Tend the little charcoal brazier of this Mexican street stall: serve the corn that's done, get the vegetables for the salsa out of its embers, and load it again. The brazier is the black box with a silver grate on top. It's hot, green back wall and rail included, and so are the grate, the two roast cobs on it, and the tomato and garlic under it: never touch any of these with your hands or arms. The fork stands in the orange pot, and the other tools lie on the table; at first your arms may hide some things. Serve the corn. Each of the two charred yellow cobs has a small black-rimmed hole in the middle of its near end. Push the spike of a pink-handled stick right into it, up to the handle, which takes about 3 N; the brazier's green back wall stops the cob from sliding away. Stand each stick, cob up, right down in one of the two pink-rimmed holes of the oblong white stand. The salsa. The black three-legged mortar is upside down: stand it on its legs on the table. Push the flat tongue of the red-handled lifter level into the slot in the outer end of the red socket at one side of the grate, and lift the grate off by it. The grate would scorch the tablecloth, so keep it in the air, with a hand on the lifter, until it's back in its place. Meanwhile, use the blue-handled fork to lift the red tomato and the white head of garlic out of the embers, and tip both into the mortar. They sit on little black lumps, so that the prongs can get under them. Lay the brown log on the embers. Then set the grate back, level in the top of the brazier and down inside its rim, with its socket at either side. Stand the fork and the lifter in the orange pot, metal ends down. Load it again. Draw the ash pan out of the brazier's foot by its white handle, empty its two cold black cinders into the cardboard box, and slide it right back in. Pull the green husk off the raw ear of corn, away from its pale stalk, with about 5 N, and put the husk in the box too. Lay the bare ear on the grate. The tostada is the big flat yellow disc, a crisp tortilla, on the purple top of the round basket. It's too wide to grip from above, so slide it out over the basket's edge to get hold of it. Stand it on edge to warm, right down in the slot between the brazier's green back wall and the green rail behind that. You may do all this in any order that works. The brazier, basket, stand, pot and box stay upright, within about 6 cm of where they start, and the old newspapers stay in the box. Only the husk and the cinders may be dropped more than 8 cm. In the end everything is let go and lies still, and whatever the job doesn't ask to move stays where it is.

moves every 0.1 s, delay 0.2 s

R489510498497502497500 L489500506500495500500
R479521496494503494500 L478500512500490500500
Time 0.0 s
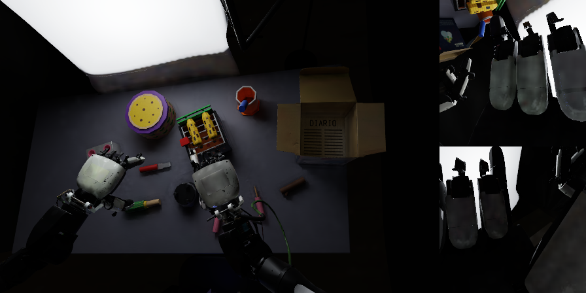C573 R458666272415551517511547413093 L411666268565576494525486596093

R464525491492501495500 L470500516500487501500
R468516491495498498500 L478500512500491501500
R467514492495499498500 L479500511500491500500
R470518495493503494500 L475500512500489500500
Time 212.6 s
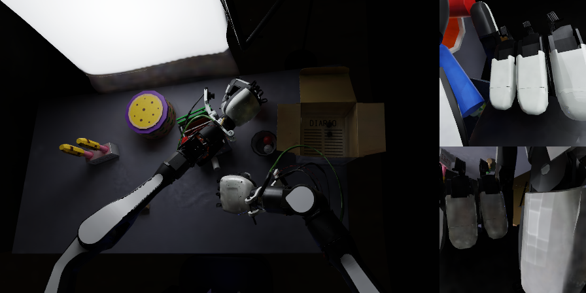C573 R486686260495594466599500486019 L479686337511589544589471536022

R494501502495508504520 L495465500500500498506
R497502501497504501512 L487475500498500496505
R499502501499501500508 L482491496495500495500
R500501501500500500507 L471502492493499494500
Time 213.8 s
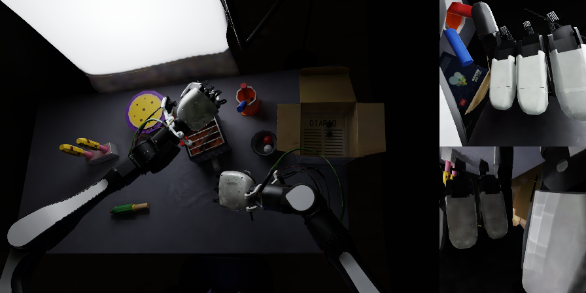C573 R484686260487591461597504477039 L455676327532591527578458547025

R500500500500500500505 L478504485494498495500
R500500500500500500505 L478504485495497495500
R500500500500500500505 L475506480494496494500
R500500500500500500505 L472508475493495493500
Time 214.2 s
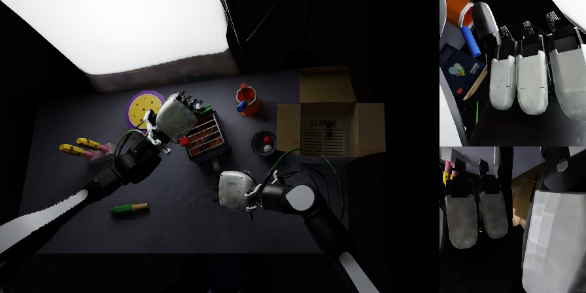C573 R484686260487591461597504477040 L444678321539590521572456554025

R500500500500500500505 L478506484495496496500
L479505484495496496500
L477507480494495495500
L473511474492494494500
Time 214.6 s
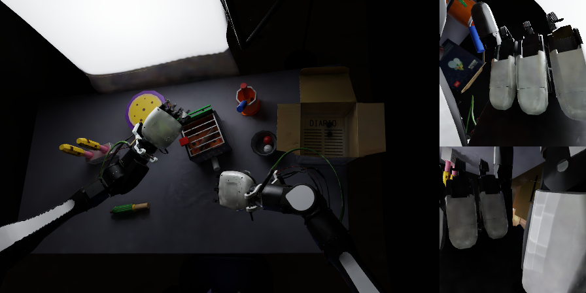C573 R484686260487591461597504477040 L435680313545588517565455562025

L479508483494496496500
L480506483495495496500
L478508479494493496500
L476513472492493495500
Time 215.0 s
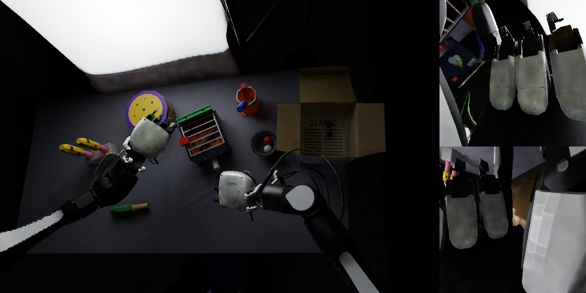C573 R484686260487591461597504477040 L427684306550586512557457569025

L483509481494495497500
L482507482495494497500
L480507478493492496500
L477511473491491496500
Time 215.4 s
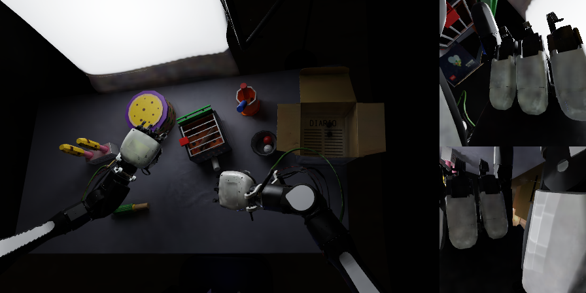C573 R484686260487591461597504477040 L419687297554583510548459578025

L476509472491490496500
L476507471492490496500
L478506471492491496500
L479505470492490496500
